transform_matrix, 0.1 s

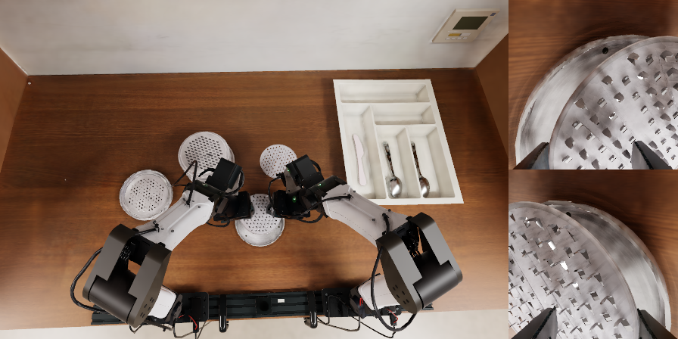R 245 -38 52, 1 49 -87, 1 -87 -49, 41. L 244 48 53, 2 -44 -90, 3 -90 44, 42. Camera 35 45 931, 36 -3 -93, -3 -100 2
right matrix: 1.000 0.006 0.008 0.245 0.001 -0.873 0.487 -0.038 0.009 -0.487 -0.873 0.052; gripper: 0.041
left matrix: 0.999 0.025 0.023 0.244 0.033 -0.897 -0.440 0.048 0.009 0.440 -0.898 0.053; gripper: 0.042

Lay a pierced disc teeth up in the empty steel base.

right matrix: 1.000 -0.005 -0.026 0.236 0.009 -0.864 0.503 -0.036 -0.025 -0.503 -0.864 0.036
left matrix: 1.000 0.029 -0.004 0.233 0.024 -0.883 -0.468 0.043 -0.018 0.468 -0.884 0.042
